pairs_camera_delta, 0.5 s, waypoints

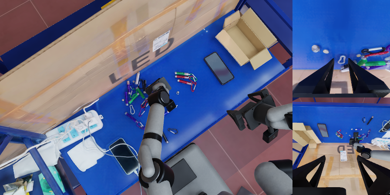R 307 24 792, -32 -23 92, -81 57 -14, 89. L 32 -39 1128, -24 -6 97, -78 61 -16, 38. Camera 1102, 0 -23 -97

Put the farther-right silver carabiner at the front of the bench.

L: position x=+0 y=-2 z=+1 rotation rx=+0.1 ry=-0.1 rz=+0.2 grip=+1
